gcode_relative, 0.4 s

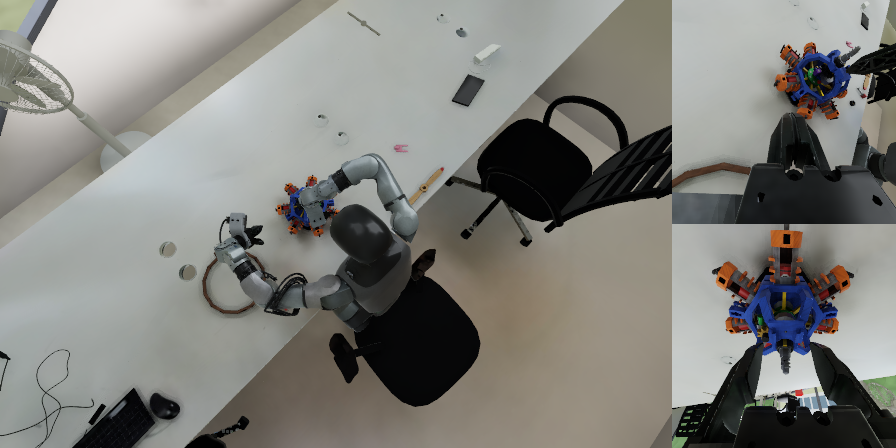R 301 -16 156, 26 -9 -96, 38 92 2, 51. L 346 162 152, 20 -74 -64, -74 -54 40, 0. Camera -76 196 1235, 23 -20 -95, -68 -74 -1

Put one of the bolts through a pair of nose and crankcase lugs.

T1 G91 G1 X-1.7 Y-9.0 Z1.3 A2.5 B-1.6 C0.3 S51.5
T2 G91 G1 X-8.0 Y3.8 Z-3.4 A0.9 B-1.0 C1.9 S0.0
